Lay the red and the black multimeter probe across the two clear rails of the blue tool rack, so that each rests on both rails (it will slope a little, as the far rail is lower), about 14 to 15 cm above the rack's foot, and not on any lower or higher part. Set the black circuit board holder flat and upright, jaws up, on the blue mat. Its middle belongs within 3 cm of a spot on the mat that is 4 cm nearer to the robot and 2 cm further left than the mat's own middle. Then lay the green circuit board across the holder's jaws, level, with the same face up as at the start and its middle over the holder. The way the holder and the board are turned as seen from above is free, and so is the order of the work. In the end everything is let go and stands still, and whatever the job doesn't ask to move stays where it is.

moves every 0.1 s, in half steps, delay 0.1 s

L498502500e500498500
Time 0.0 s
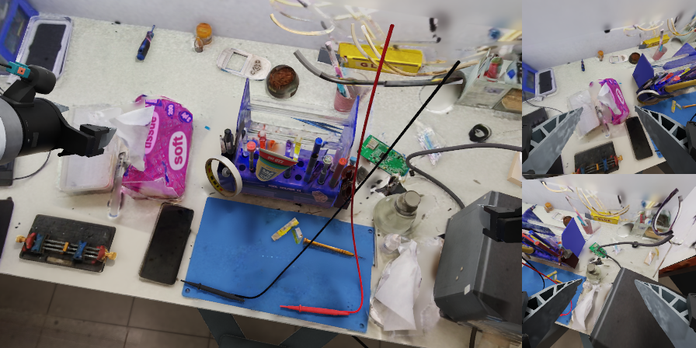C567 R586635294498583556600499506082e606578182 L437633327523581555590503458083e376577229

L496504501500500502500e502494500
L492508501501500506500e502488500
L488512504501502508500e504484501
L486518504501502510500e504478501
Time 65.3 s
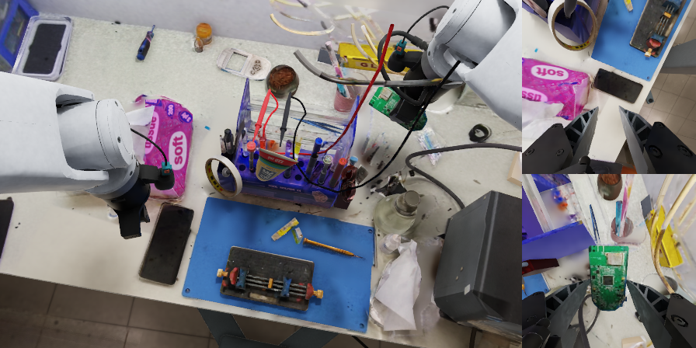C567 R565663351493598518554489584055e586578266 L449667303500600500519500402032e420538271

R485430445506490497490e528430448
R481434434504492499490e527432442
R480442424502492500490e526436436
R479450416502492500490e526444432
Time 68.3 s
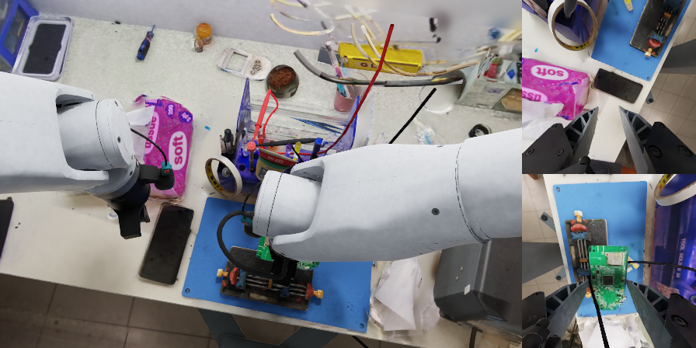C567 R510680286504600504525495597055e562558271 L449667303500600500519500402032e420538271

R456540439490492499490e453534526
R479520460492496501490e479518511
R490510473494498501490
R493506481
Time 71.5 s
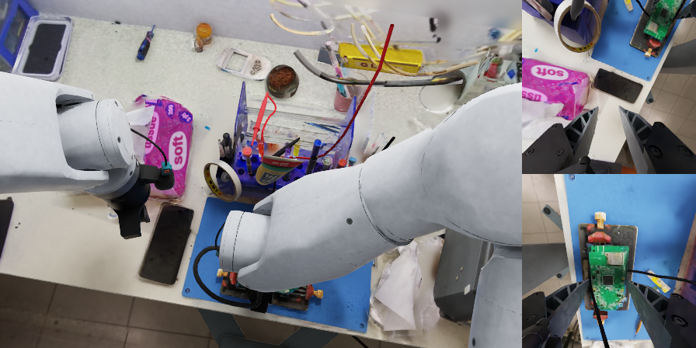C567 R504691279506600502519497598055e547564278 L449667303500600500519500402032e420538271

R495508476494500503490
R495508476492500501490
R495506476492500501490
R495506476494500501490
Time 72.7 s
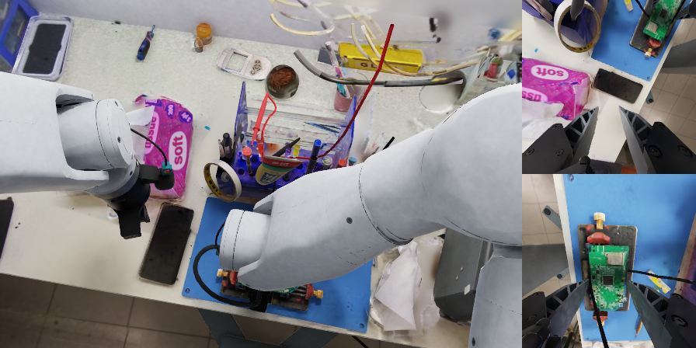C567 R504692279506600502520497598055e547565278 L449667303500600500519500402032e420538271

R495506476494498501490
R495506476494500501490
R495506476494500501490
R495506476494498503490 L501498506e502500502
R495506476494498503490 L508494527e509502509
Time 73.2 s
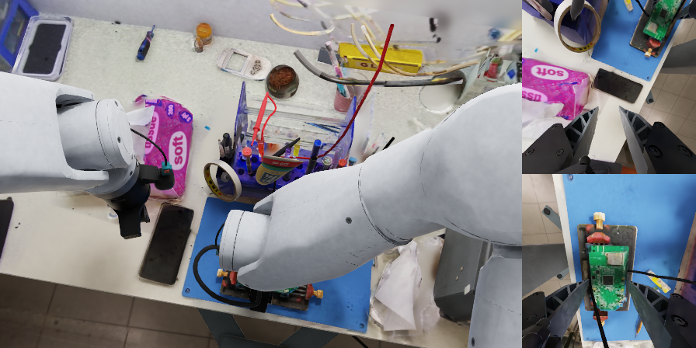C567 R504692279506600502520497598055e547565278 L449667303500600500519500402032e420538271

R495506476494500501490 L519490554502500498500e516506518
R495506476492500501490 L530486579506500497500e525508525
R495506476494500501490 L542480593505500493500e530512530
R495506476494500501490 L558474603505500491500e535516536
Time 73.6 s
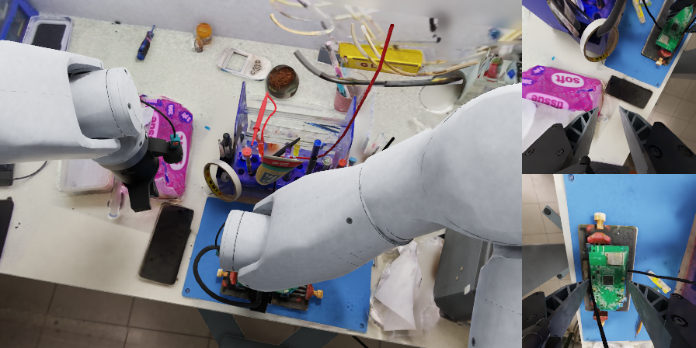C567 R504692279506600502520497598055e547565278 L454665315502600502520501402032e423540275

R495506476494498501490 L571470610507500489500e539522539
R495506476494498501490 L584466606504502485500e541524539
R495506476494498501490 L593462599504502483500e543528539
R495506476494498501490 L598460590504502483500e541530537
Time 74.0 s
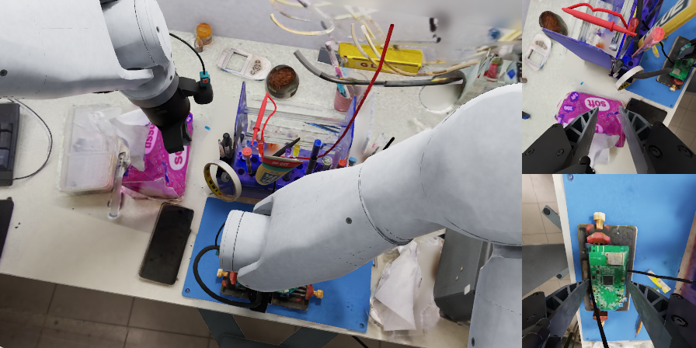C567 R504692279506600502520497598055e547565278 L466659334510599504520502402032e430543281

R495506476494498503490 L599460576502504482500e539530533
R495506476492500503490 L591464561502504482500e534528528
R495506476492500501490 L577468547502504484500e527524523
R495506476494500501490 L558476531500504488500e522520515
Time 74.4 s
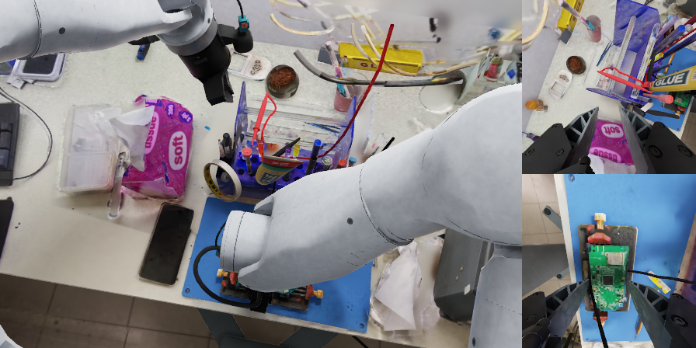C567 R504692279505600502520497598055e548565278 L487649351524597506519501402032e438549288

R495506476494500501490 L537486517499502492500e513512510
R495506476494498501490 L517496506e506506503
R495506476494498501490 L506500499
R495506476494500501490 L504500498
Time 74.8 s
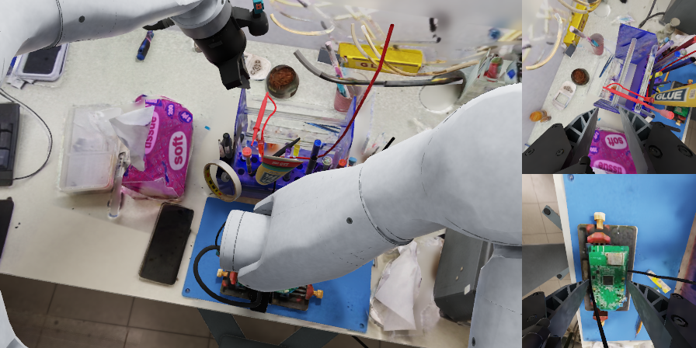C567 R504692279506600502520497598055e547565278 L493647354529596505518500402032e440552290

R495506476494500501490 L504500498
R495506476494498501490 L504500498
R495506476494498503490 L504500498
R495506476494498503490
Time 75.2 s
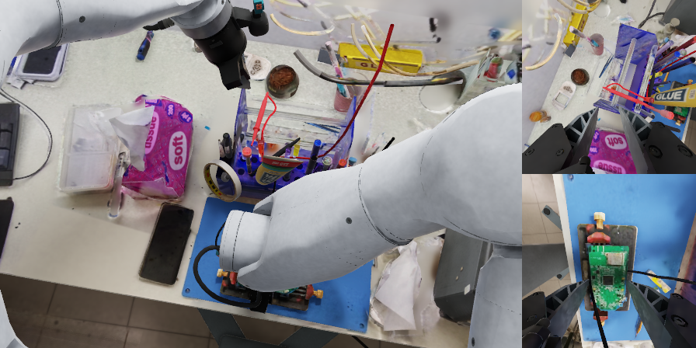C567 R504692279506600502520497598055e547565278 L493647354529596505518500402032e440552290

R495506476492500501490
R495506476492500501490
R495506478494500501490
R495506476494500501490
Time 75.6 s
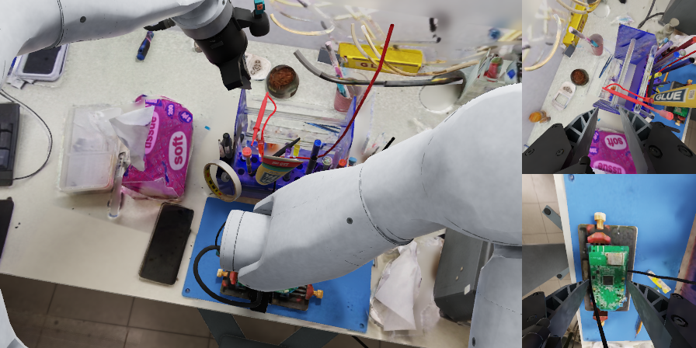C567 R504692279505600502520497598055e547565278 L493647354529596505518500402032e440552290

R495506476494500501490
R495506476494498501490
R495506476494498501490
R495506476494498501490
R495506476494500501490
R495506476494500501490 L513498488e503492496
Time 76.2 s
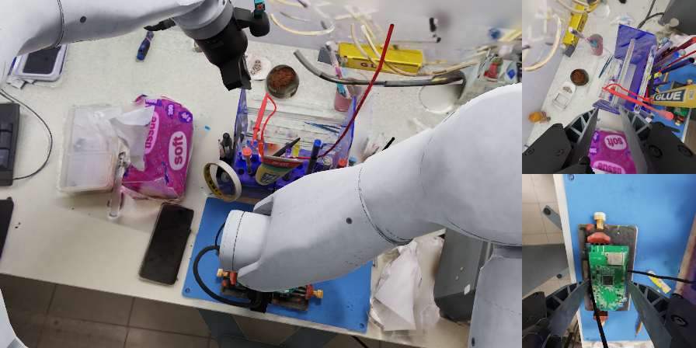C567 R504692279506600502520497598055e547565278 L493647354529596505518500402032e440552290

R495506476494498503490 L539494459e512474484
R495506476494498503490 L559492426500496502500e522456469
R495506476492500501490 L556498402501494506500e527446460
R495506476492500501490 L532504401499496510500e525450458
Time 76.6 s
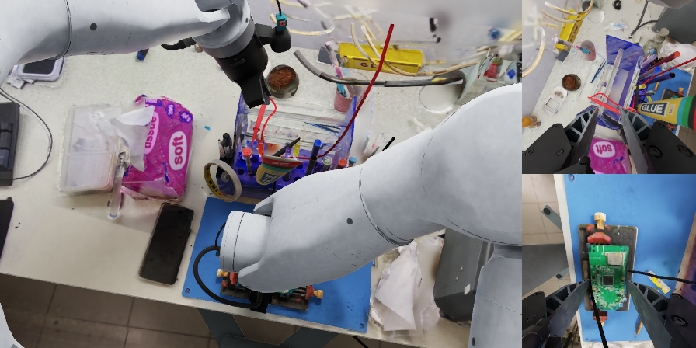C567 R504692279505600502520497598055e547565278 L502646343529595506521499402032e443547287

R495506478494500501490 L509504430499498510500e518468469
R495506476494500501490 L501500474501500506500e508486487
R495506476494500501490 L498500496
R495506476494498501490
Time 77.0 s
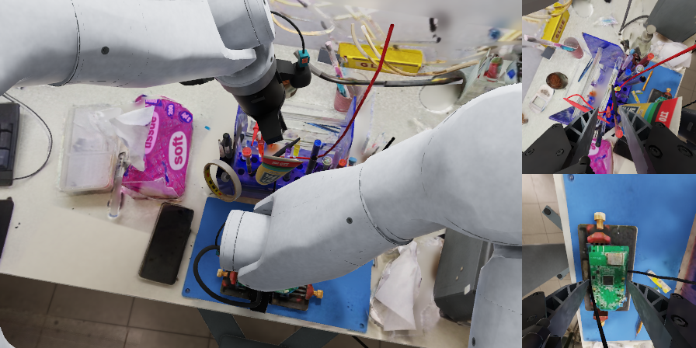C567 R504692279506600502520497598055e547565278 L506647332525597505522500402032e447540281

R495506476494498501490
R495506476494498501490
R495506476494500501490
R495506476494500501490
R495506476494498503490
R495506476494498503490
